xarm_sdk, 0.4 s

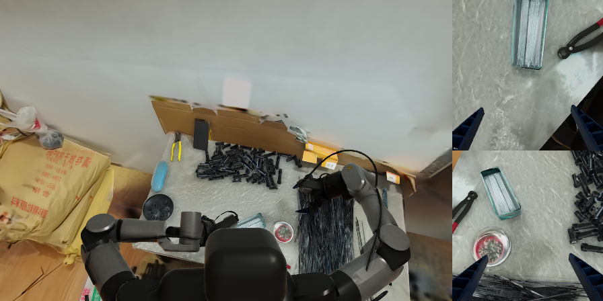R 394 -311 172, 2 59 -81, 100 -4 0, 98. L 265 10 132, 19 -36 -91, -88 -47 0, 101. Camera -12 15 1313, 49 -3 -87, -4 -100 2
right.set_servo_cartesian([394.2, -310.9, 172.1, -179.9, -35.9, 87.8])
right.set_gripper_position(823)
left.set_servo_cartesian([264.9, 10.5, 132.2, -179.8, -24.0, -62.1])
left.set_gripper_position(847)

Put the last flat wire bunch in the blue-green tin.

finish()
